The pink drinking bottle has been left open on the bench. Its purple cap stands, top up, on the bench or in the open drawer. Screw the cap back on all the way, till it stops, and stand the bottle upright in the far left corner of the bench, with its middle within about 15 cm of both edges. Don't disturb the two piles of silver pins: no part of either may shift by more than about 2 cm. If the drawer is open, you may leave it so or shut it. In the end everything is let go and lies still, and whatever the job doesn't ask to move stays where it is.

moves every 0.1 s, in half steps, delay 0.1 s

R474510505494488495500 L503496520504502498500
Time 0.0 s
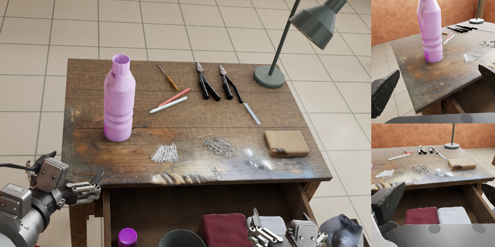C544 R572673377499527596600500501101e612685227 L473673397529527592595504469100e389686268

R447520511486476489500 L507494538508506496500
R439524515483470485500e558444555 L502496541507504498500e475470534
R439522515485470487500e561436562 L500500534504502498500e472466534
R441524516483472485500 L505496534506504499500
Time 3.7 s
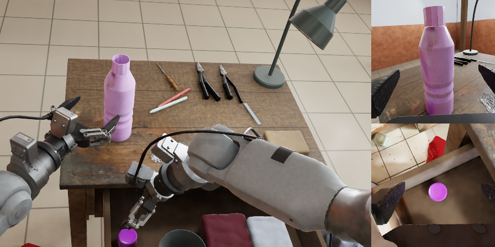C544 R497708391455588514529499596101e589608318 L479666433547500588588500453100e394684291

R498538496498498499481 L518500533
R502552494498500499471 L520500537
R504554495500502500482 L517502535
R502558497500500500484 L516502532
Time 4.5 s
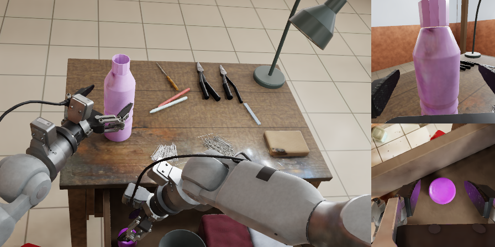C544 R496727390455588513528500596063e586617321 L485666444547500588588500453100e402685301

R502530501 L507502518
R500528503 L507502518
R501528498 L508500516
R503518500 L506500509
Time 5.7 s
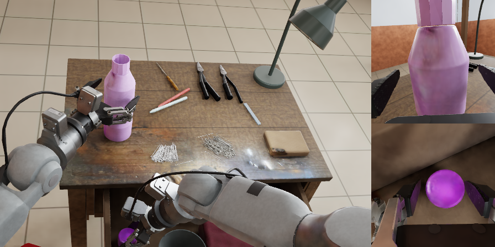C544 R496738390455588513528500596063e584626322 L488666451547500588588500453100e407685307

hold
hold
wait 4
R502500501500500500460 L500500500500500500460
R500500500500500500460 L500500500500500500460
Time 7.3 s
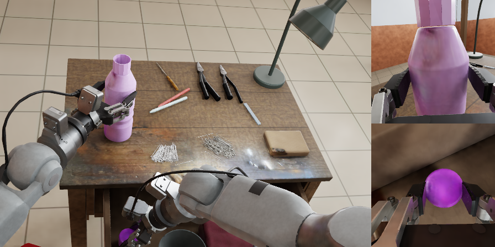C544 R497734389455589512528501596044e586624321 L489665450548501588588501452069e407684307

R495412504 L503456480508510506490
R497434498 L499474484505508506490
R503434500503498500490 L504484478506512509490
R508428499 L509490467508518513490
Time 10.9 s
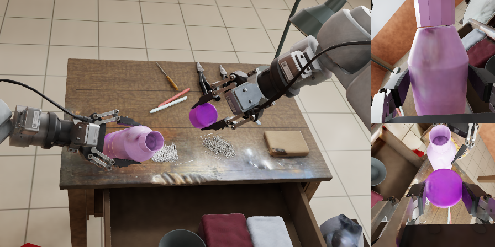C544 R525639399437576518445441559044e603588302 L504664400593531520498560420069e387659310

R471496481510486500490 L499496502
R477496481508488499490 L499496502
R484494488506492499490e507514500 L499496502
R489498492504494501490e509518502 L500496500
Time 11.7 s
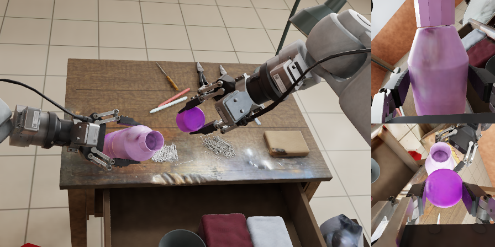C544 R519638394435574517439436547044e605591302 L504664400593531520498560420069e387659310

R492500494e507514500
R495500496e506514502
hold
hold
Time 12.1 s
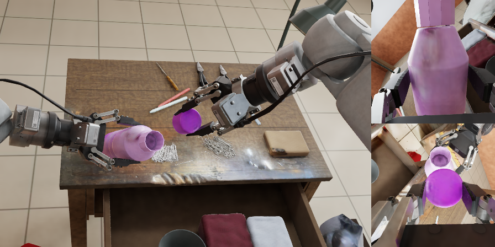C544 R518639393435574517438436545044e606592302 L504664400593530520498560420069e387659310

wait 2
R480508483
R459516465
R450520456
R455520460e514514495
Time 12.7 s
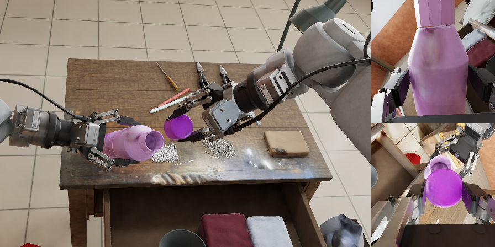C544 R513641389435574517439435545044e607592301 L504664400593530520498560420069e387659310

R467520473e509518502
R470516483
R482516497
R486516505
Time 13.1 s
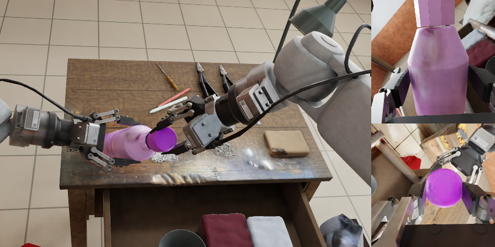C544 R507644385435574517438436545044e608595301 L504664400593530520498560420069e387659310

R487520511
R489520514
R493516510
R494514508e497516510
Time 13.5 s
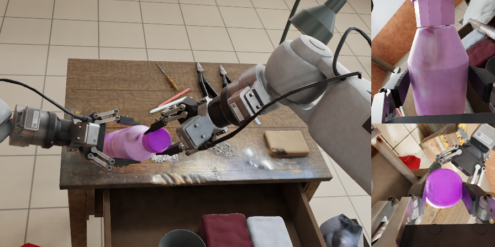C544 R504647387435574517438436545044e606596303 L504664400593530521498560420069e387659310

R494514508e497518510
R492514507
R492514507
R495510504
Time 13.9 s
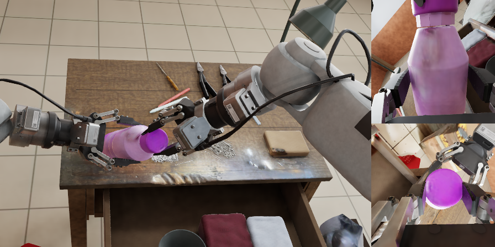C544 R503649389435574517438435545044e605598305 L504664400593530521498560420069e387659310

R495510504
R496512505
R498510503
R499508502
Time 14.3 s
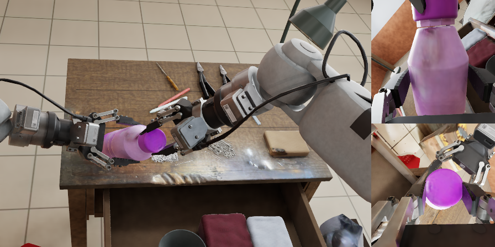C544 R503650390435574517438435545044e605599306 L503664401593531521498560420069e386659310

R497508500
R498508499
R498508499
R500508500
R500508500
R500506500
R500506500
R500506500
R500506500
R500506500
R500506500
R497506500494512508490 L502496501506488492490
R496508502488522516490 L500494503513476482490
R496510495486524519490 L502496494514474478490
R496508495486524519490 L502496494514474478490
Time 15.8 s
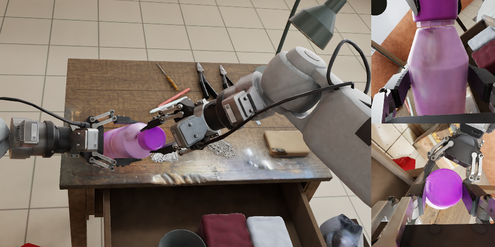C544 R502650392431569521449433554044e607601304 L503664402592522533513564424069e384661304

R498506493486524519490 L501496496514472478490
R498506493486524519490 L500498497514472478490
R498504493487524518490 L498500496515472479490
R498504493487524518490 L497498498515472479490
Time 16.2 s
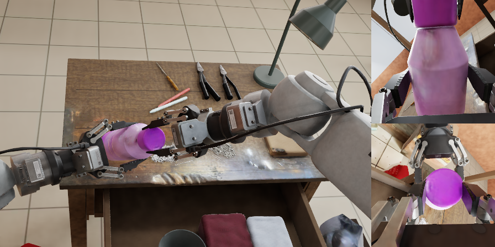C544 R502650392426561528470433568044e613605300 L503662403585503553538567436069e381666294

R499502494486524519490 L500498497514472478490
R499504494486524519490 L500500497514472478490
R499504494486524519490 L500500497514472478490
R501504496486526519490e523536479 L500500497513474479490
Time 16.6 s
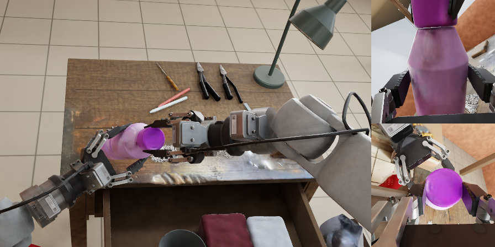C544 R502649393424553537493437577044e618609296 L503661404570483569561565455069e384675288

R501506496485526521490e523538479 L502502497509482484490
R501504496483528523490 L501502498506488489490
R501504496485528521490 L501502498504492495490
R501504496485528521490
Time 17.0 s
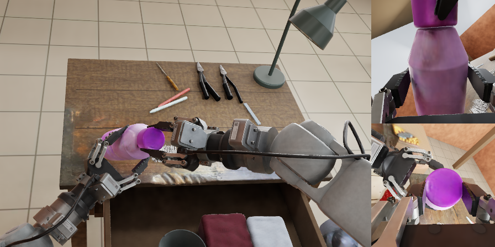C544 R502649393425546547519446582044e622615292 L502661404559472576572561466069e390683285

R501502496485528521490
R501502496485528521490
R501502496485528524490
R501500496485528524490
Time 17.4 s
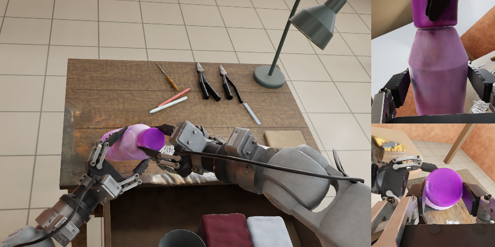C544 R502649393429540558544460580045e625620289 L502661404558472577573561467069e391684285

R501502496483528523490
R501500498485528521490
R502500497485528521490
R502500497486528522490
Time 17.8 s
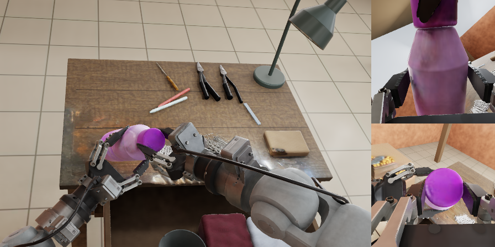C544 R503649394437536569565477572046e625626288 L503661404558472576573561468070e391684285

R501500498486528522490
R500500500485528524490
R498498499492516514490
R498498499498504503490
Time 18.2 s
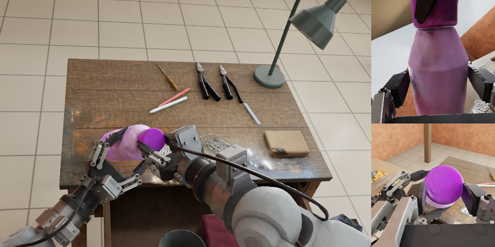C544 R504650394446534577580495559045e624631289 L503661404558472576573561468070e391684285

hold
hold
hold
hold
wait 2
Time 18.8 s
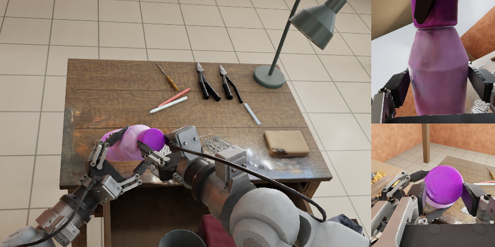C544 R504650394446534577581496558044e624631289 L503661404558472576573561468070e391684285

hold
hold
R498498499500500500528
R498498499500500500528
R500498500502500501525
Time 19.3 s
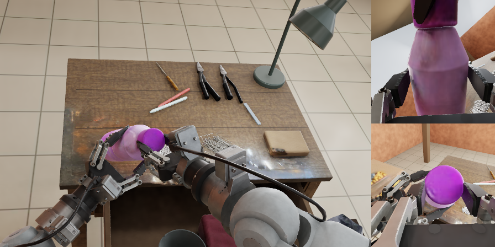C544 R503650394446535577581496559055e624631289 L503661404558472576573561468070e391684285

R502498501502500501509
hold
hold
hold
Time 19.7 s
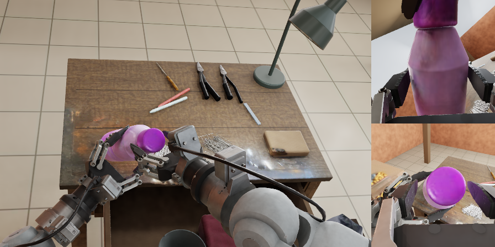C544 R503649394446534577581496559071e624631288 L503661404558472576573561468070e391684285

hold
R518490479 L494498518496496495490
R536480454 L487496535492494491490
R533478455 L487494535492494491490
R532480459 L482490549490490490490
R541486461 L478490563486488485490
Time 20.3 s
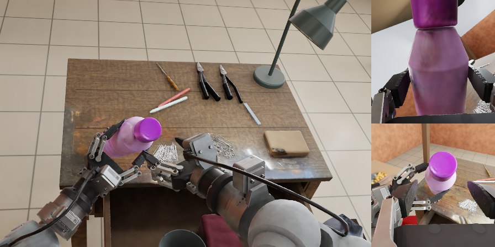C544 R510647387446534577581496558071e629630280 L500660410553473580577555467070e394686286

R545486466 L479486566486488485490
R540490472 L479490566486488485490
R541494478 L477490568486488485490
R545496483 L475490571486486485490
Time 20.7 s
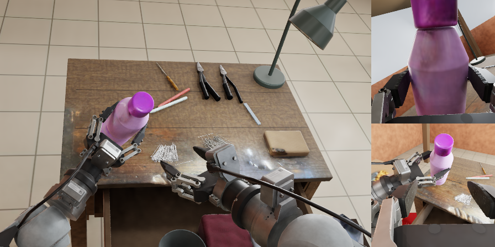C544 R518645380446534577581496559071e634628269 L496659423544477587585542469070e401689291

R534496488 L474490573486488485490
R522496491 L475492571486488485490
R515498493 L473494574487488488490
R510498497 L484494545492492491490
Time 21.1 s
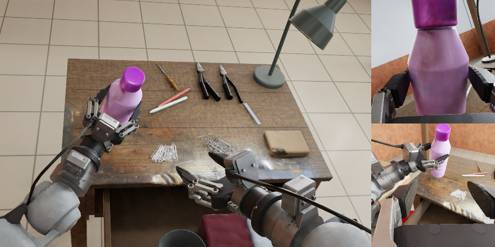C544 R524645378446534577581496559071e636627261 L491657437534482592591530472070e409691298

R504498498 L483496547492492491490
L481500560489490487490
L474496573488488486490
L482496549492492491490
